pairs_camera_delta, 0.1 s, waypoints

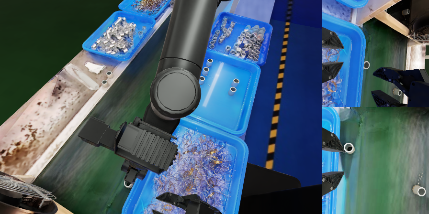R -73 171 493, -22 47 85, 37 -77 52, 39. L -2 267 456, -73 12 67, 31 -81 49, 27. Camera 596, 0 -52 -85

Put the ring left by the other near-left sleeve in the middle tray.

R: position x=-13 y=+25 z=+0 rotation rx=-1.3 ry=+2.3 rz=+1.3 grip=+2 | L: position x=+12 y=+9 z=+13 rotation rx=-0.2 ry=+0.4 rz=+0.2 grip=-10
